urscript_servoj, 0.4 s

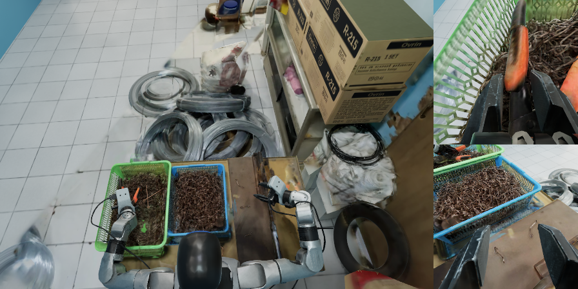R joints -18 -80 -12 1 60 32 66, 297 -206 163, 48 78 -40, 85 -53 -2, 44. L joints -21 75 -5 -4 -80 44 38, 350 363 37, 74 41 -53, 33 -91 -25, 23. Camera -99 -47 1057, 57 -1 -82, -6 -100 -3
servoj([-0.3143, -1.4046, -0.2058, 0.0156, 1.0408, 0.5653, 1.1472]) # right
rq_move(117) # right
servoj([-0.3677, 1.3058, -0.0918, -0.0725, -1.4023, 0.7645, 0.6646]) # left
rq_move(184) # left

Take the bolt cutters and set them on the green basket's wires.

servoj([-0.3143, -1.4051, -0.2030, 0.0161, 1.0406, 0.5657, 1.1472]) # right
rq_move(113) # right
servoj([-0.3556, 1.2917, -0.1051, -0.0617, -1.3688, 0.7437, 0.6509]) # left
rq_move(255) # left
